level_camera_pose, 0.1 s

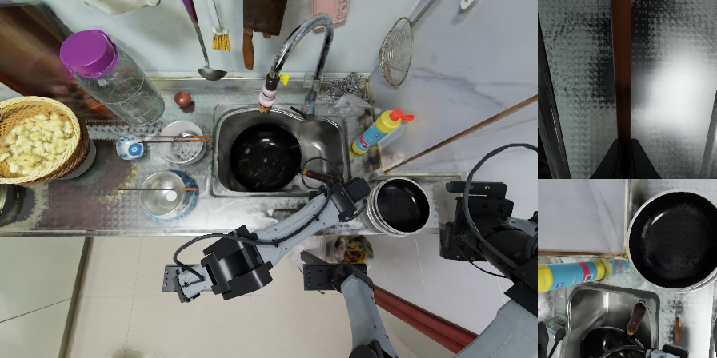R 373 392 40, 33 83 45, 6 46 -89, 98. L 169 661 66, 7 100 3, 0 3 -100, 6. Camera 704, 1 97 25, 100 -1 0
R593598260533583545506546411098 L542665267507600503500503400006

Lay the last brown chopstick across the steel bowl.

R593598260532583545506546411098 L542661267510599505500505400000
